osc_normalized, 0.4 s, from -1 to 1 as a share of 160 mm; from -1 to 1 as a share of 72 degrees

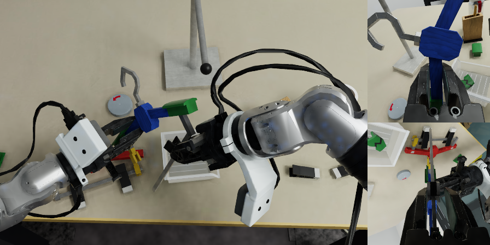R 279 1 177, 14 64 -75, -60 66 45, 20. L 339 73 142, 62 -78 -11, -78 -59 -22, 14. Camera 68 -2 670, 46 0 -89, 0 -100 0

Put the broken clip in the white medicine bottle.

[0.000, -0.002, 0.004, 0.002, 0.001, -0.002, 1.00, 0.000, 0.002, 0.002, 0.001, 0.000, 0.002, 1.00]
